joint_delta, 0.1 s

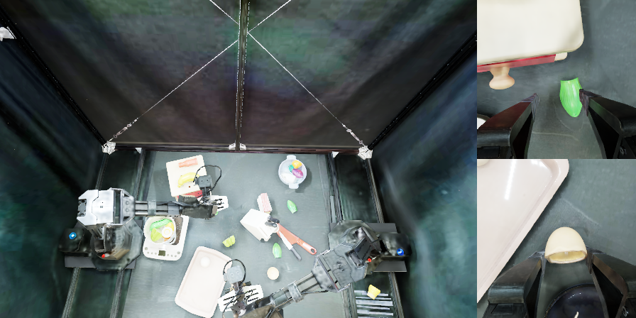R joints 28 36 -10 -27 71 112, -151 -9 21, 41 12 -90, 29 -96 1, 39. L joints 11 15 20 30 58 -107, 155 115 53, 41 7 -91, 18 -98 1, 45. Camera -168 14 1135, 44 -2 -90, 1 -100 2

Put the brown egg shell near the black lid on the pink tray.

R501500495501504499494 L497552442496524429499
